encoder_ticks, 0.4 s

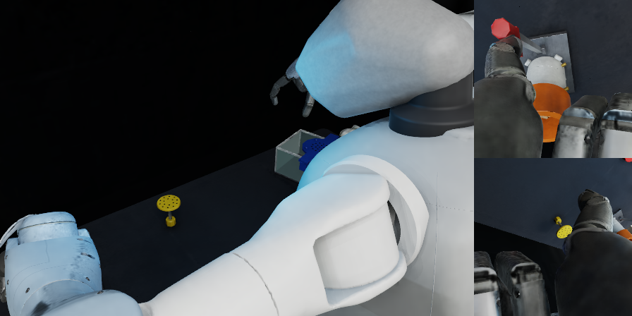R joints 135 -65 -30 109 -60 36 -27, 449 -224 300, -11 16 -98, -98 15 13, 95, tips -67 -39 198, -70 -150 199, -27 -76 98, -7 -80 92, 11 -87 83. L joints 75 -87 7 100 -105 26 -13, 426 461 143, -4 16 -99, 96 29 1, 92, tips -62 45 198, -65 154 197, -22 76 100, -3 78 94, 16 85 83. Camera -194 547 797, 63 -56 -55, -66 -75 0
3583,1310,1703,3286,1369,2454,1736,95,-67,-39,198,-70,-150,199,-27,-76,98,-7,-80,92,11,-87,83,2898,1055,2124,3190,850,2348,1898,92,-62,45,198,-65,154,197,-22,76,100,-3,78,94,16,85,83

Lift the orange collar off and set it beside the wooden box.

3583,1310,1703,3286,1369,2454,1736,95,-67,-39,198,-70,-150,199,-27,-76,98,-7,-80,92,11,-87,83,2984,1110,2196,3154,858,2506,1923,95,-62,46,198,-65,153,198,-22,76,100,-3,78,94,16,85,83
